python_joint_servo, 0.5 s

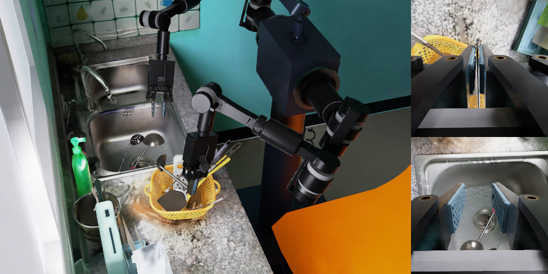R joints 11 60 -77 106 72 -39, 504 -82 165, 20 40 -89, 98 -12 17, 30. L joints -22 43 -86 91 -102 34, 488 359 188, 23 14 -96, 92 30 26, 4. Camera 767 1508 1439, -20 -73 -66, -96 27 0
right.servo_j([0.198, 1.043, -1.335, 1.852, 1.261, -0.686])
right.gripper.move(0.030)
left.servo_j([-0.380, 0.747, -1.498, 1.587, -1.776, 0.600])
left.gripper.move(0.004)

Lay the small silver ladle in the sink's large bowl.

right.servo_j([0.365, 1.159, -1.213, 2.034, 1.399, -0.811])
right.gripper.move(0.036)
left.servo_j([-0.402, 0.995, -1.408, 1.450, -1.710, 0.535])
left.gripper.move(0.000)
